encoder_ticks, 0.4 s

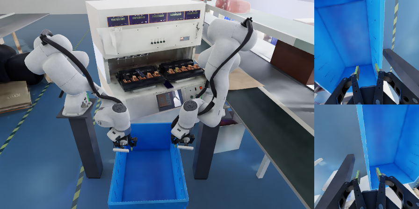R joints -1 -35 157 -144 28 166 -51, -321 -236 -71, 18 6 -98, -6 100 5, 58. L joints 2 -54 -142 -121 -54 147 79, -333 95 -91, 15 0 -99, -5 100 -1, 58. Camera -1183 -102 800, 83 1 -55, 1 -100 0
2034,1651,3830,415,2361,3939,1468,58,2067,1438,438,676,1432,3725,2942,58

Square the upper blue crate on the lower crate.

1958,1570,3901,469,2462,3967,1362,57,2036,1432,412,653,1420,3736,2911,57
